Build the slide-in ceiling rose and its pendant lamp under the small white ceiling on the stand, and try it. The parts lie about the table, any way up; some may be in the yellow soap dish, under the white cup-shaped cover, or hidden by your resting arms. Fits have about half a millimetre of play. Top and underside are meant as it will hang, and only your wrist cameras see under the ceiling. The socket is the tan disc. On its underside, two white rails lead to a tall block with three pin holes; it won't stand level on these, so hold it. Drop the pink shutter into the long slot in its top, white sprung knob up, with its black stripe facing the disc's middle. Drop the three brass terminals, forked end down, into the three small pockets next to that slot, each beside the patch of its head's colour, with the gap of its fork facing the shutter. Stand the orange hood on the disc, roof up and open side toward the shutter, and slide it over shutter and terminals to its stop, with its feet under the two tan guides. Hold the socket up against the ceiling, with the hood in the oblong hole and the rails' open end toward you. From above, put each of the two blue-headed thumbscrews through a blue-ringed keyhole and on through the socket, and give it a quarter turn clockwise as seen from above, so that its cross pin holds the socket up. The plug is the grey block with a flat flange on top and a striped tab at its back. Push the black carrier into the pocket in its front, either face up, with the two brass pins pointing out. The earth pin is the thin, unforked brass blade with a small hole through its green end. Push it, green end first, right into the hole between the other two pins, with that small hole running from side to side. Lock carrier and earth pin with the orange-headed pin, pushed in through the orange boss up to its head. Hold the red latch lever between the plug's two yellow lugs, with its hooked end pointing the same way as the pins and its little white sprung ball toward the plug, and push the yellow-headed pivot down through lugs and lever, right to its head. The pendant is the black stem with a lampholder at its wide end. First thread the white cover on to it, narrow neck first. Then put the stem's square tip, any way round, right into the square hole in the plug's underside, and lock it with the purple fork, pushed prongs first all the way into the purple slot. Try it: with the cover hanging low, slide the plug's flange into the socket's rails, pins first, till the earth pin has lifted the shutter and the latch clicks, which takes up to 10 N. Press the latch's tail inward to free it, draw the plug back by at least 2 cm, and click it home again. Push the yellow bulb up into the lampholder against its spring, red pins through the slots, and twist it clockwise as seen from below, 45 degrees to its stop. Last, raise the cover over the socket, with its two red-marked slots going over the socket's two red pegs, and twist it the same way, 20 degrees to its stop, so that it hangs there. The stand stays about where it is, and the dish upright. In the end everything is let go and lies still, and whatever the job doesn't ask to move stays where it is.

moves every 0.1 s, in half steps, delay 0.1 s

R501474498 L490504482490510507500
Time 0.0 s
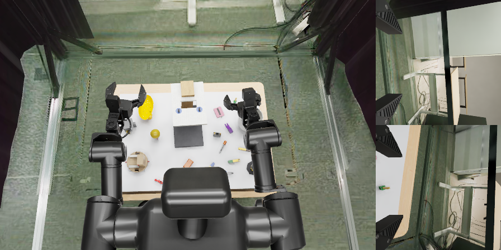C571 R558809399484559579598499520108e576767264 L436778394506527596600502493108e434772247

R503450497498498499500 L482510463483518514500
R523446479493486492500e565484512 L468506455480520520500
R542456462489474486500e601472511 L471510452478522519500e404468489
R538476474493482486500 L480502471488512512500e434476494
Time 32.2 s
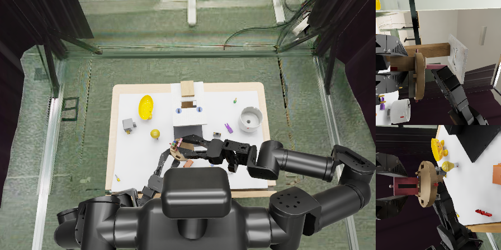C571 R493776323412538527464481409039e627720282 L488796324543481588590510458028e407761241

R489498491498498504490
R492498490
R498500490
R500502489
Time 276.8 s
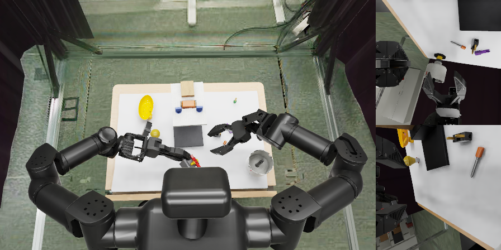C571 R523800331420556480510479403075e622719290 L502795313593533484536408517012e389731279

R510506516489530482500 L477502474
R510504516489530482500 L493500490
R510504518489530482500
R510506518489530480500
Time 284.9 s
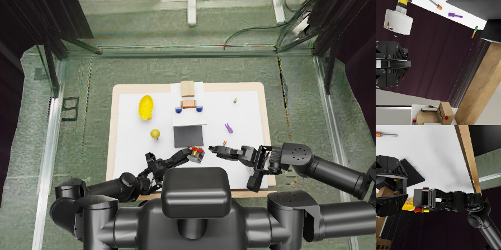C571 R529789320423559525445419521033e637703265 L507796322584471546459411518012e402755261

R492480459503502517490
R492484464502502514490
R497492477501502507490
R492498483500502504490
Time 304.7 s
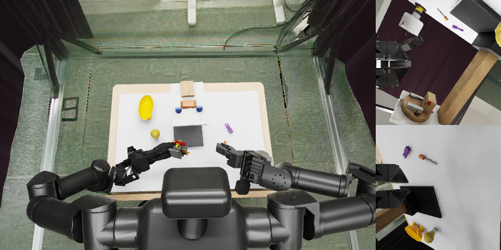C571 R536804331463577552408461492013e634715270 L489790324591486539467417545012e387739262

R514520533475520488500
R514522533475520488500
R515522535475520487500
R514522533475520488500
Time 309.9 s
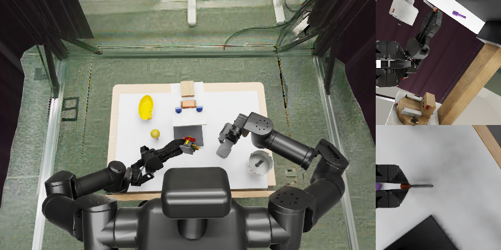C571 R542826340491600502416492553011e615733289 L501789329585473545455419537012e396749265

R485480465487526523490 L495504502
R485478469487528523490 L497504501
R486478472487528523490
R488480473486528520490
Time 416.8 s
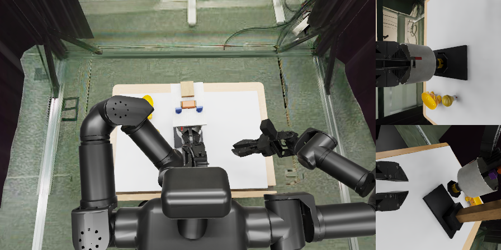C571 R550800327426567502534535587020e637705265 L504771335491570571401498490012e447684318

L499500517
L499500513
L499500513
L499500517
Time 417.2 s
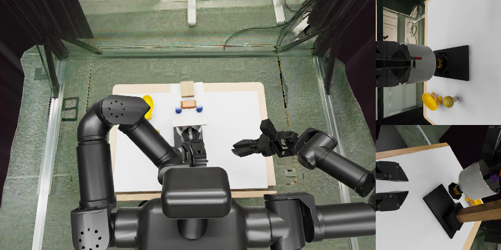C571 R550800327426567502534535587020e637705265 L503771337492570571401499490012e444684318

L498500514
L498500514
L497500516
L500500500
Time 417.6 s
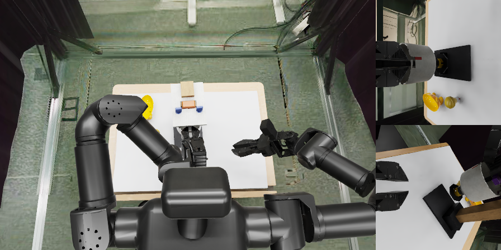C571 R550800327426567502534535587020e637705265 L503771339492570571400499490012e443683318

L500500500500500500490
hold
hold
hold
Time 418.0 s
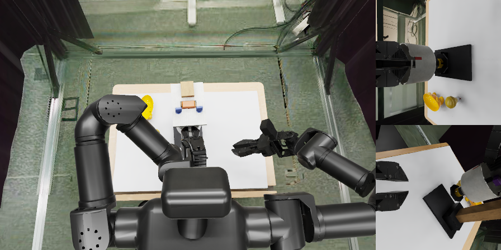C571 R550800327426567502534535587020e637705265 L503771340492570571401499490012e443683318

hold
hold
hold
L501502494
L502502490499498497490
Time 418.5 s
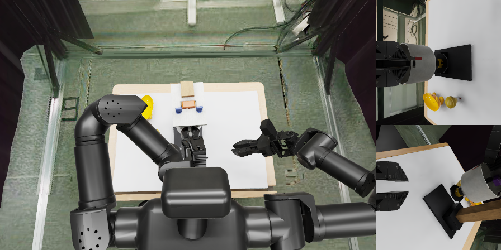C571 R550800327426567502534535587020e637705265 L503771340492570571401499490012e443683318

L501502492
L499502493
L499502493
L499502493
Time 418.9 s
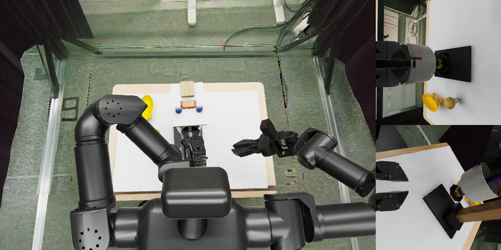C571 R550800327426567502534535587020e637705265 L503771339492570571401500489012e443684318

L499502493
L499502493
L499502493
L499502493
L498502499
L498502505
L498502510
L499502508
L499502508
L498502504
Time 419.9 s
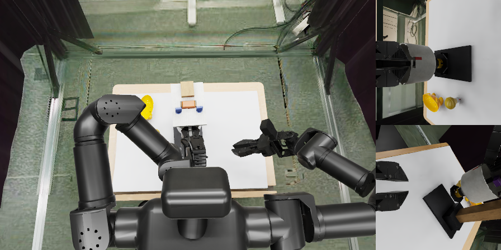C571 R550800327426567502534535587020e637705265 L503771340492571570401500490012e442684318

L498500504
L498500504
L498502504
L498502504
L498502504
L498502504
L497500501500500500514
L496498498500500500510
L494498475497502501508
L489498451495504502500
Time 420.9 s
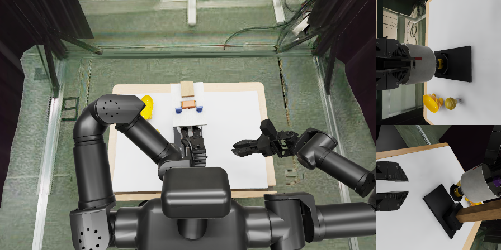C571 R550800327426567502534535587020e637705265 L503771339493571570400500491020e440683318

L471502458486514502500
L453504477476524504500
L440500497474526504500
L442498507478528501500
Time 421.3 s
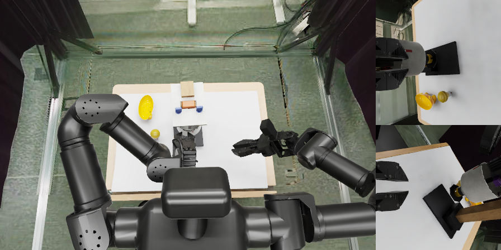C571 R550800327426567502534535587020e637705265 L497772332500579561400497504021e428680314

L438502511482530501500
L432508515485530500500
L426516517487532501500
L426520519489532500500
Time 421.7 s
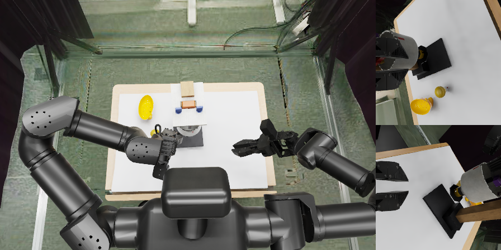C571 R550800327426567502534535587020e637705265 L487774333515587547405501530021e405675302

L425526521492532499500e431512440
L427532522495534498500e439522446
L433538522500534496500
L437542522502532495500
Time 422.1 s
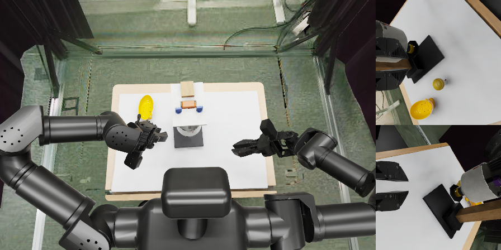C571 R550800327426567502534535587020e637705265 L474779336529588537417505555021e392676290

L443548518504532495500
L447550520506534496500
L455556517506534496500
L461560518506532496500
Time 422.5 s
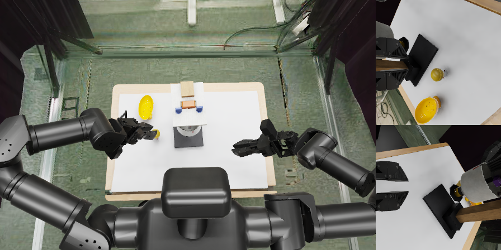C571 R550800327426567502534535587020e637705265 L464788341542585531435504576021e385682283

L473566516506532496500
L477568518507534494500
L487568514504532495500e505540518
L494562513503526499500
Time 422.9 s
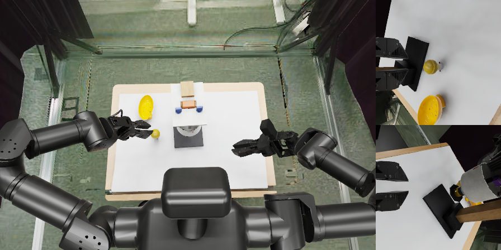C571 R550800327426567502534535587020e637705265 L460799345553582524457501590021e384689283

L503550512503522499500
L503528508503512499500
L503524503
L510524502500504500500
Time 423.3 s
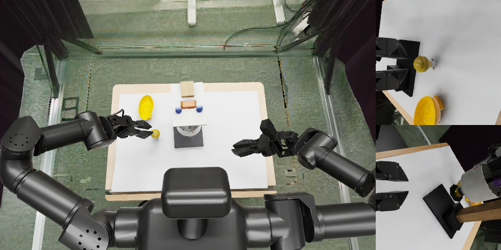C571 R550800327426567502534535587020e637705265 L459807347556581518468500595021e386693287

L509524504
L507520503
L505518502500502500500
L507516503
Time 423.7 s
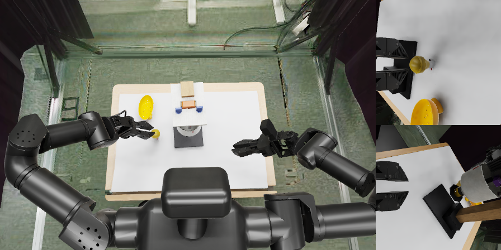C571 R550800327426567502534535587020e637705265 L461811347556581517470501595021e388695290

L507516503502504501500
L507516503
L504512502
L504504502
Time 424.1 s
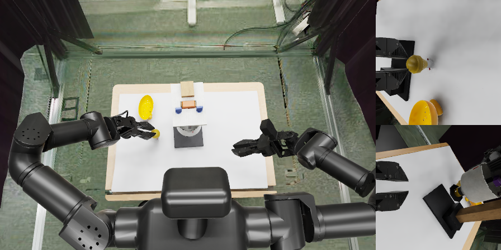C571 R550800327426567502534535587020e637705265 L462814348557581516472500596021e389697292

hold
hold
hold
hold
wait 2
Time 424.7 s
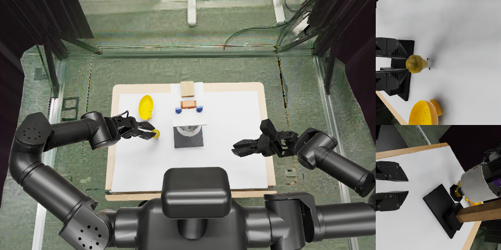C571 R550800327426567502534535587020e637705265 L462814348556581517472500596021e389697292

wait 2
L500502500498500499540
L498502499498500499540
L498500499500500500538
L501500498500500500520
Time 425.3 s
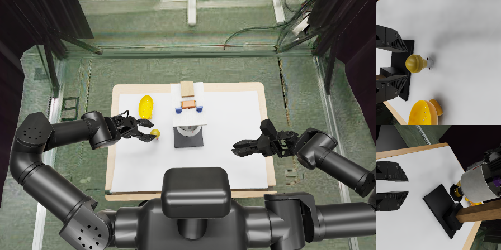C571 R550800327426567502534535587020e637705265 L462815348557581516472500596053e390697293

L501500498500500500509
hold
hold
hold
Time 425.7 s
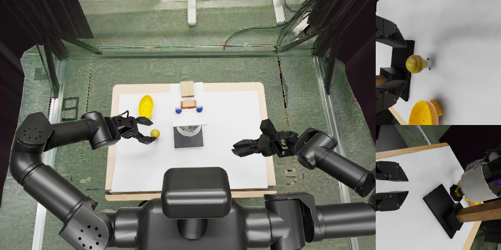C571 R550800327426567502534535587020e637705265 L462815348557581516472500596067e390697293

hold
L504512502
L509522504
L511528505499502497500
L511526505
L505520502
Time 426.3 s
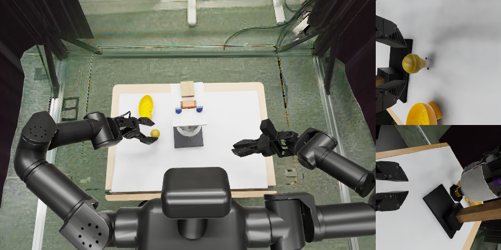C571 R550800327426567502534535587020e637705265 L464819349557580516472500596067e392700295

L508514501
L507512503
L506512501
L505512502
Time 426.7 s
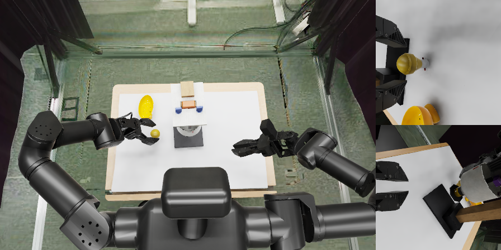C571 R550800327426567502534535587020e637705265 L465822349558580516473501596067e393702296

L505514502
L505512502
L504508502
L504502502
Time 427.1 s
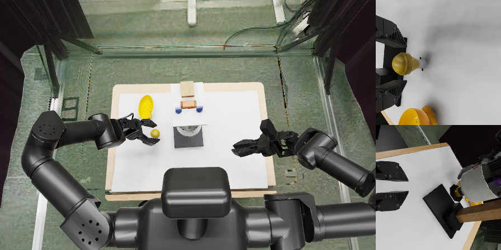C571 R550800327426567502534535587020e637705265 L465824349558580516473501596067e394703297

hold
hold
L502498501500500500464
L502498501500500500464
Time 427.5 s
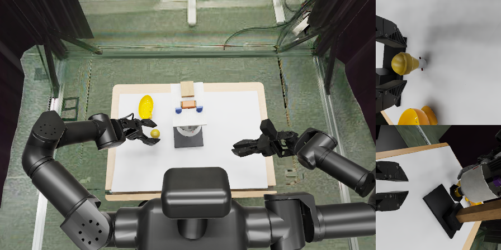C571 R550800327426567502534535587020e637705265 L466824349558580516473501596064e395704297

L502500501500500500472
L501500503500500500486
L501498503500500500486
L500498500500500500486
L500500500
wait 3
R493480492499506506540 L502472501499500497490
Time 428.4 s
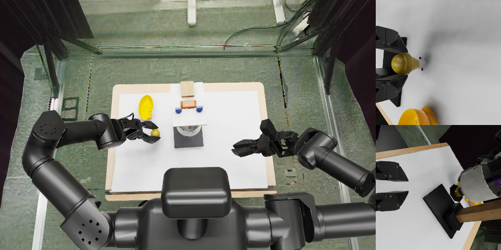C571 R550800327426567502534535587020e637704265 L466824349557580516473501596046e394703297

R484458486496512514540 L505446498497498497490
R480446476494516519539 L516442494491492487490
R477442474492520523521 L528454486481486478490
R487466476493512515510 L518474489485490484490
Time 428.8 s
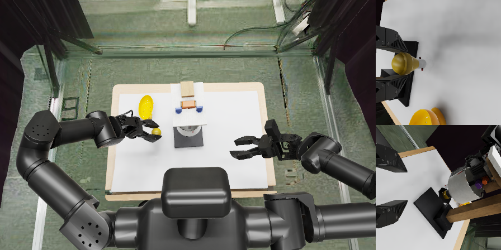C571 R547790325419558509538540583061e638697264 L469816348562577513470508595046e392700296

R485470476493514515500 L520480489485490484490
R476454476491520520500 L527482484477484478490
R474454466489522524500 L530480483474482475490
R473460468491524525500 L530480483475482478490
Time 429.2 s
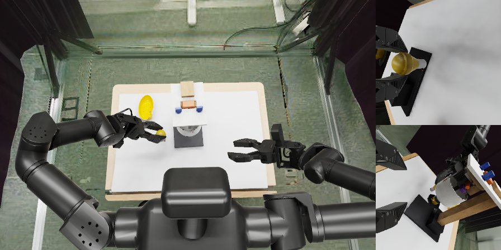C571 R543781322414547517542549576067e638689263 L474811344571570509463526589046e391701294

R474470466488524525500 L528482482474482479490
R472474465488522525500 L529482480472482479490
R470484469489522524500 L526484481472482479490
R467488472490524526500 L526482481472482480490
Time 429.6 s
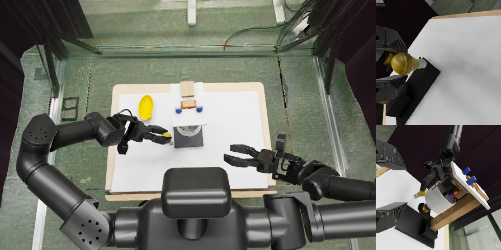C571 R537774317410533530544561566067e638688262 L481807341580559506458549577046e391704294

R454500486491516520500 L526484481472480480490
R444512499492508512500 L526482481472482480490
R462504507499504506500 L525484478470482480490
R485496504 L526484481471482482490
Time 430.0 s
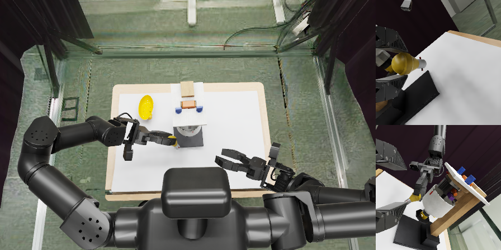C571 R529775314411525538543569558067e639698261 L487804337587549505458569558046e391707293

L524486480471482482490
L524484480469482481490e493524486
L523486479469482481490e493524486
L523484482471482482490
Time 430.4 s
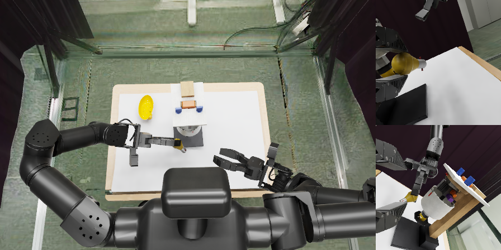C571 R528775315411524538543569558067e639699260 L493801333592538507462585536046e391710292

L522486481471482482490
L523484479470482480490
L523486479469484481490
L523486479469484481490
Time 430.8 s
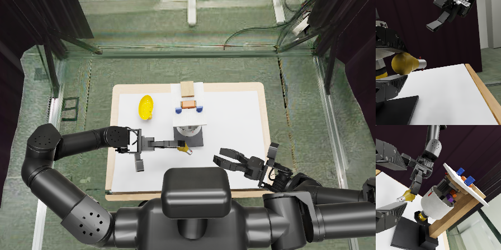C571 R528775315411524538543569558067e639700260 L498798330595528513470595511046e390714290

L523486482470484480490
L523486479470484480490
L523488479469484481490
L524486480470486480490
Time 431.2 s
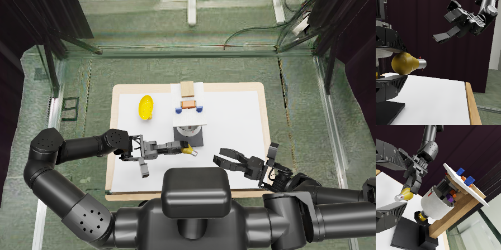C571 R528775315411524538543569558067e639700260 L502795327596519519483598487046e391718289

L523486479470486480490
L523486482470486480490e502528486
L523484482470486480490
L521486483469484477490
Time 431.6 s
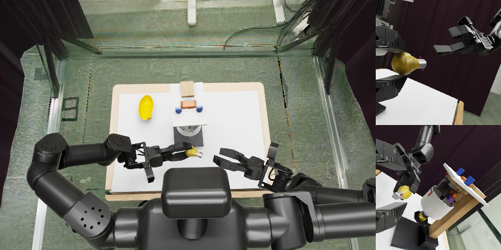C571 R528775315411524538543569558067e639700260 L506793323596511526499594465046e391723288

L520486485469486477490
L522488481471488478490
L522486486471486478490
L520488485471486478490
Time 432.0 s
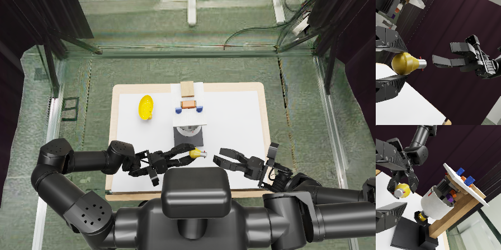C571 R528775315411524538543569558067e639700260 L510790321594502535518582446046e393728286

L522486486471488476490
L521486488470488475490
L518488489472488474490
L518488489472488474490
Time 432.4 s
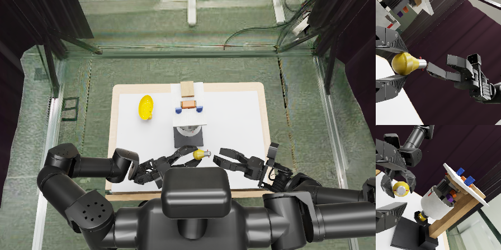C571 R528775315411524538543569558067e639700260 L514787319590495544537565433046e396734285

L518488490472490474490
L518486490472490474490e519538482
L516488494472488474490e520540480
L516488494471488472490
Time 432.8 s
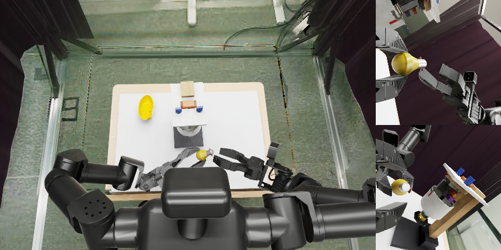C571 R528775315411524538543569558067e639700260 L517785318584489553552543426046e400741283

L517488497473490472490
L516490499473490472490
L513488499473490472490
L513488499473490472490
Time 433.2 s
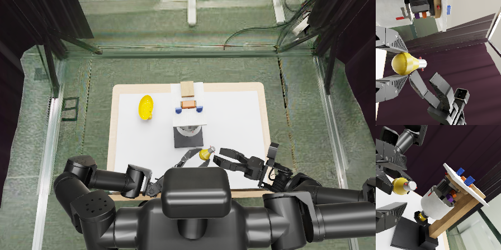C571 R528775315411524538543569558067e639700260 L520783317577484562564516425046e405748281

L513488501477492474490
L513488501478492475490
L507492503485494480490
L507492503485494480490
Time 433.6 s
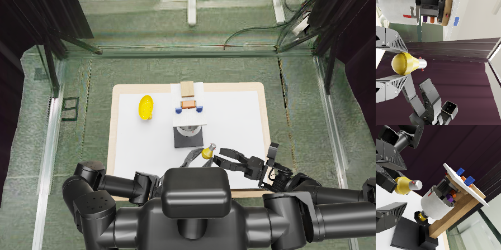C571 R528775315411524538543569558067e639700260 L523780317570482569568492428046e411754278

L505492509481494478490
L507492503484496482490
L504496500493498492490e507512484
Le499506487
